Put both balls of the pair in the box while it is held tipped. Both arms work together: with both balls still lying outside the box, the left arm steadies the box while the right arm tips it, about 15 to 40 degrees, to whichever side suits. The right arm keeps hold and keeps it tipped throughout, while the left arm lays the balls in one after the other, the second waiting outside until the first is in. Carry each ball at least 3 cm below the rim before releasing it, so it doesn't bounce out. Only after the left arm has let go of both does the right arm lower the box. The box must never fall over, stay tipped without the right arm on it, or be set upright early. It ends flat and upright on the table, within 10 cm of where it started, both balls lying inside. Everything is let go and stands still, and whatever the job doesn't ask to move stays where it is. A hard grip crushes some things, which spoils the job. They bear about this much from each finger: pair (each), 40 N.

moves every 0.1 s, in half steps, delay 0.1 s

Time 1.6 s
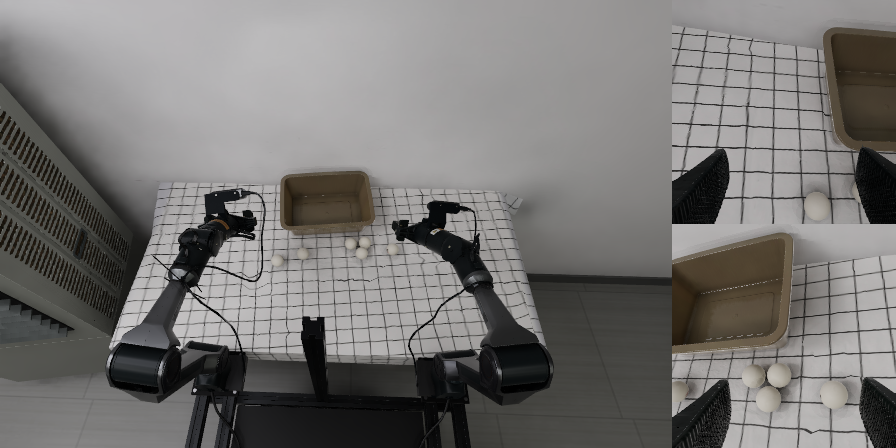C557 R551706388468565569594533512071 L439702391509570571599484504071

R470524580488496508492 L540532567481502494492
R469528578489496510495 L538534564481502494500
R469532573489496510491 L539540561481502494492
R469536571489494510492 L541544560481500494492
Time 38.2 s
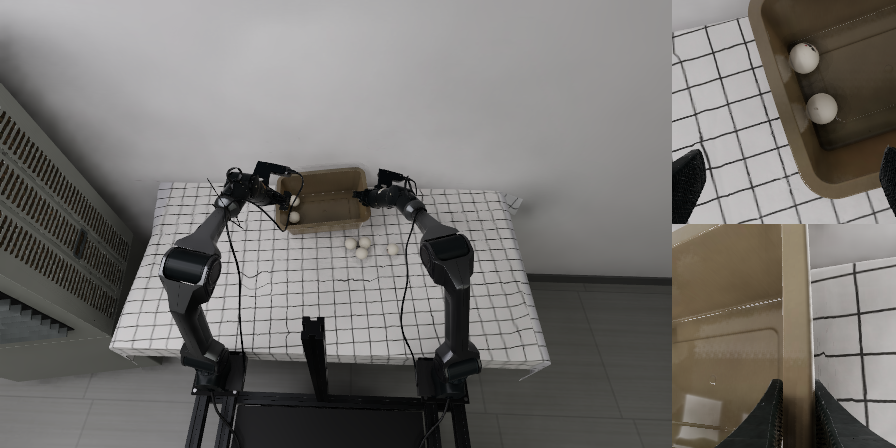C557 R528740432463576554591541505013 L455719416512588546597500475099

R511516504502500508490
R511514504502500508490
R512514505502500508490
R512512505502500508490
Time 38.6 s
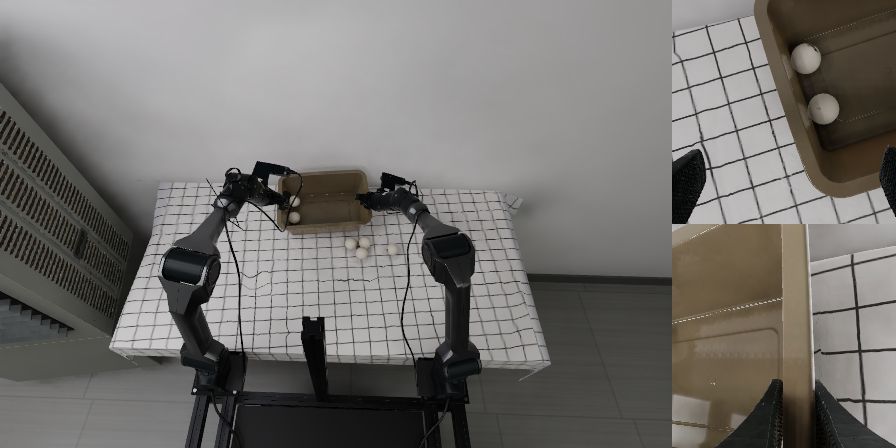C557 R529744432459574554589545505013 L454719416512588546597499475099

R512510505501500506490
R509504504
R506500504
R509500504
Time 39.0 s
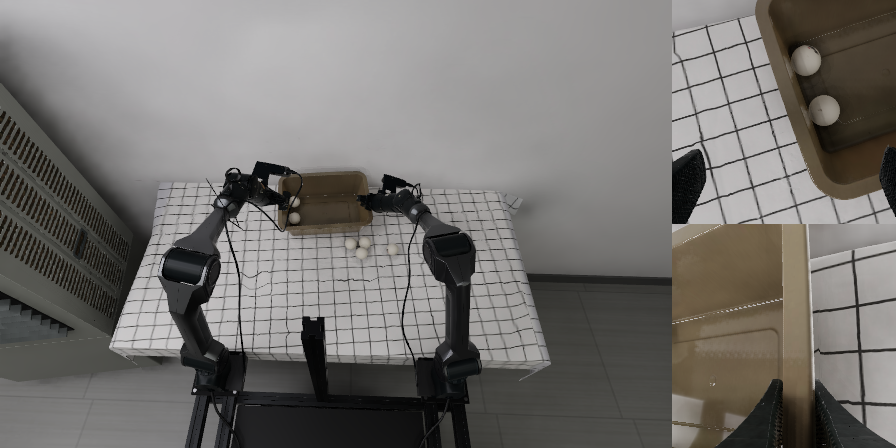C557 R529745432457573553588547507013 L454719416512588546597499475099

R509500504
R509500504
R509500504
R508500503
R508500503
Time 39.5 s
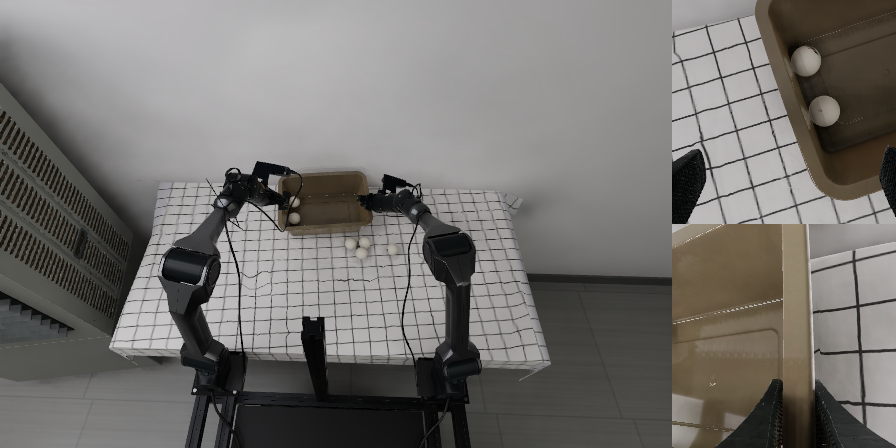C557 R529745432457573553588547507013 L454719416512588546597499475099

R508500503
R506500504
R505500502
R504500503
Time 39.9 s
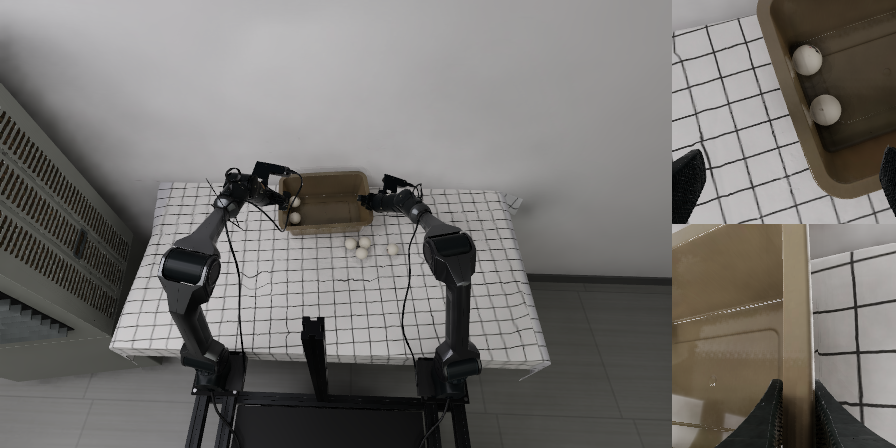C557 R529745432457573554588547507013 L454719416512588546597499475099

hold
hold
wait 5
R500500500500500500533
R500500500500500500533
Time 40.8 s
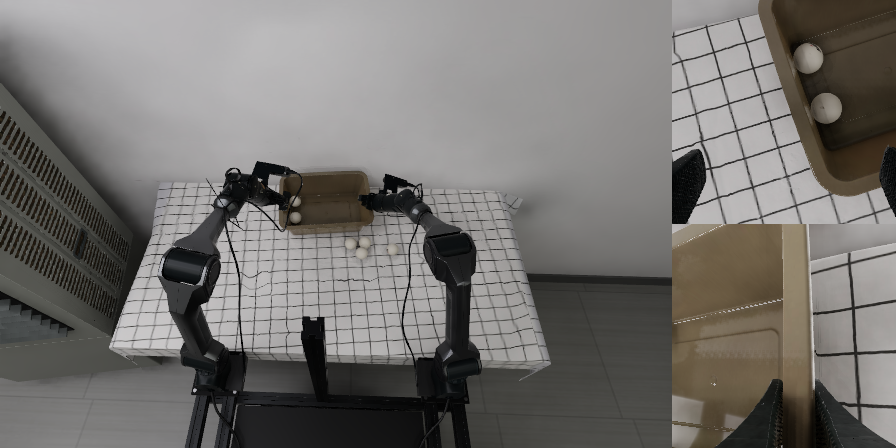C557 R530745433457573554588548506020 L454719416512588546597499475099

R498500501502500499524
R493494499504498498506
R490492498
R489492496
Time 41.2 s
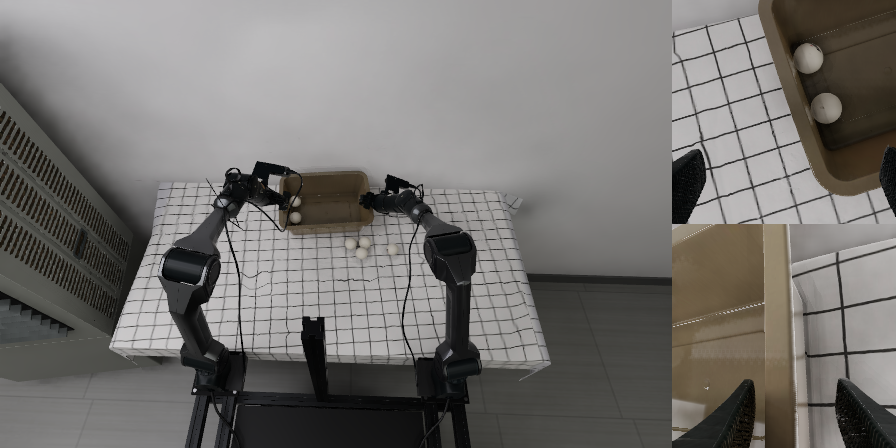C557 R531746433458573554588548503044 L454719416512588546597499475099

R492492497
R505472484
R518452469
R532422453501498502519
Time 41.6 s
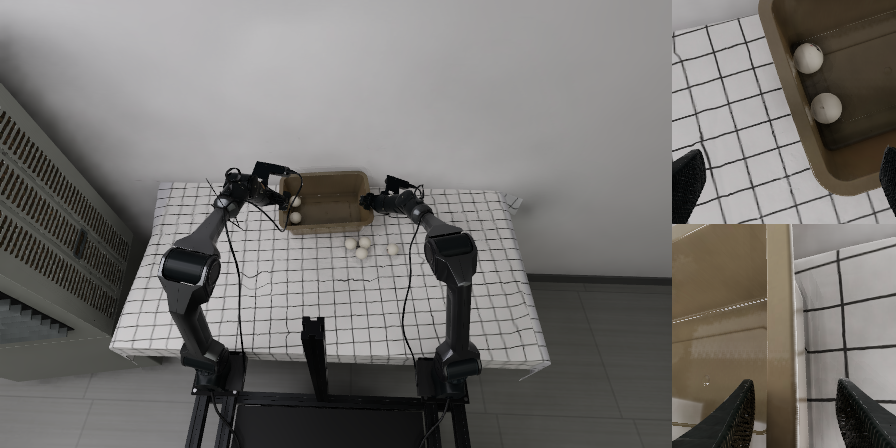C557 R532743431458573554588547505044 L454719416512588546597499475099

R542404441501498502519
R543412447498500501540
R539430456498500501538
R522464473496500500524
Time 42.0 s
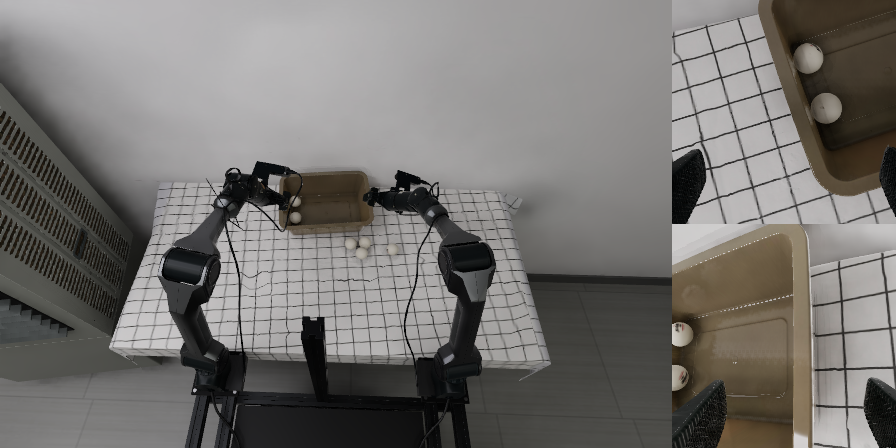C557 R537728423457571555588548507093 L454719416512588546597499475099

R512488483496500500506
R507500492
R506502495
R504502496
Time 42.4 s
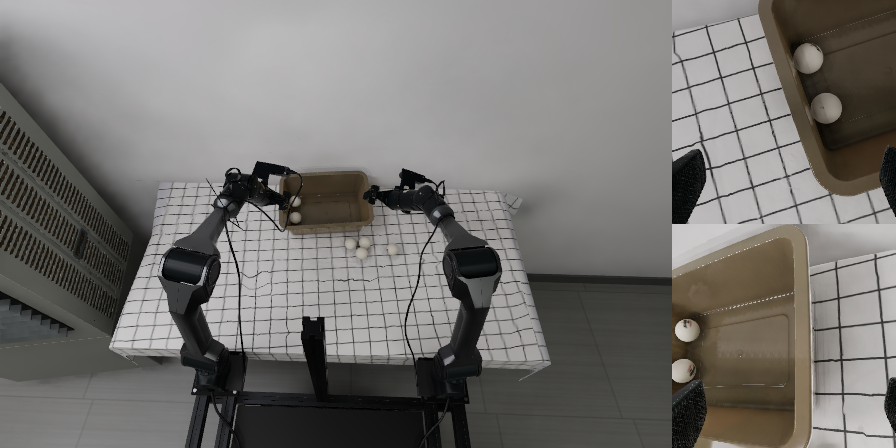C557 R538726422457572555588548506099 L454719416512588546597499475099

R504502496
R505500497
R505500497
hold
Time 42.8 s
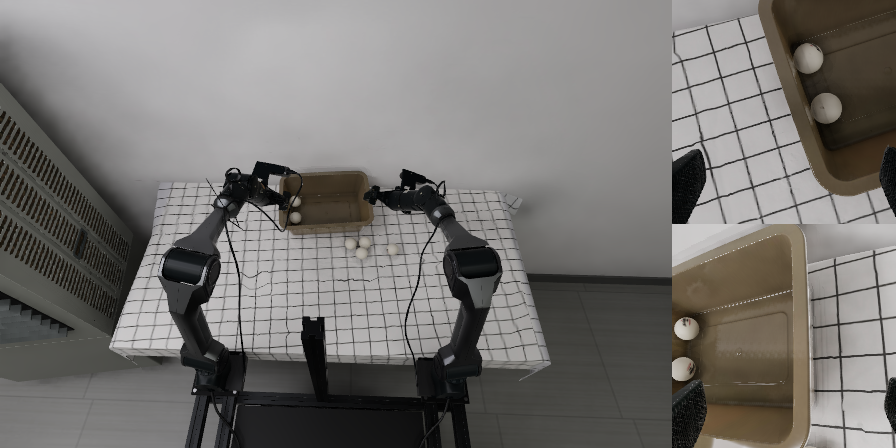C557 R539726421457572554588548505099 L454719416512588546597499475099

hold
hold
hold
hold
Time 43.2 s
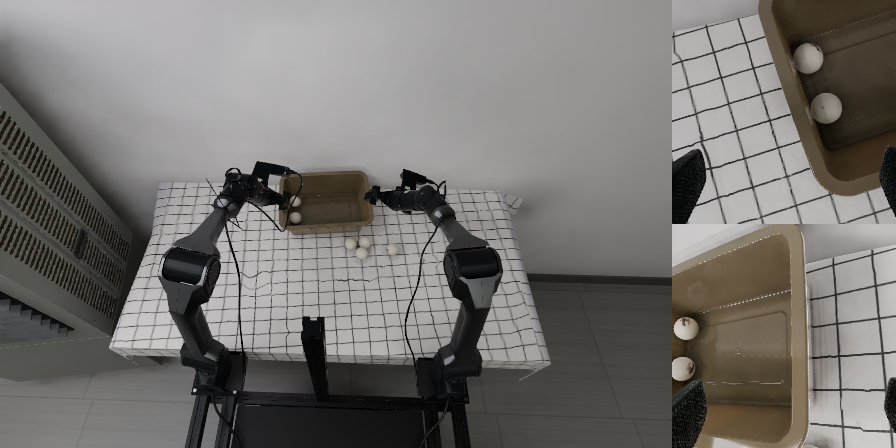C557 R539726421457572554588548505099 L454719416512588546597499475099

hold
hold
hold
hold
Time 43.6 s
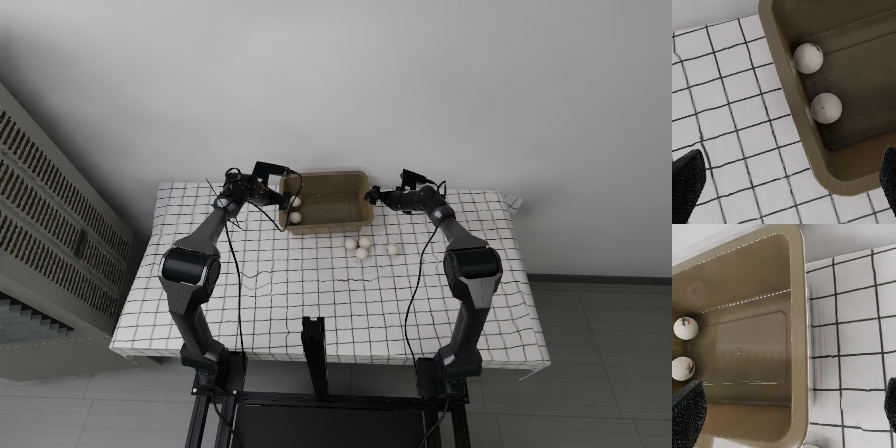C557 R539726421457572554588548505099 L454719416512588546597499475099

hold
hold
hold
hold
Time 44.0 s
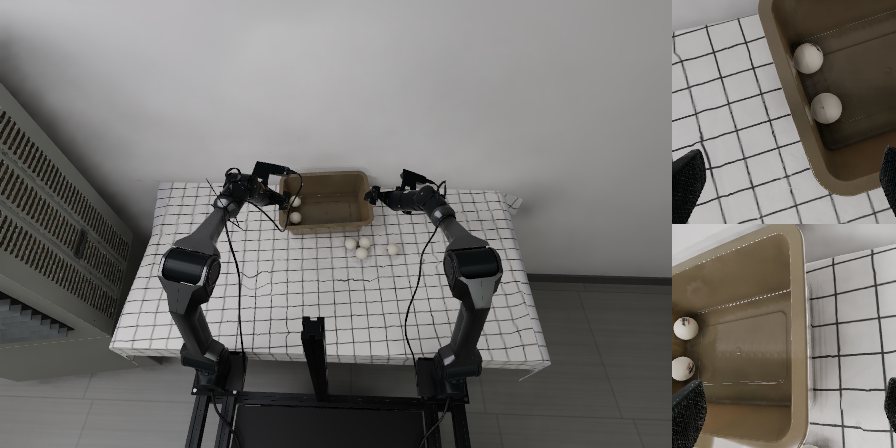C557 R539726421457572554588548505099 L454719416512588546597499475099

done
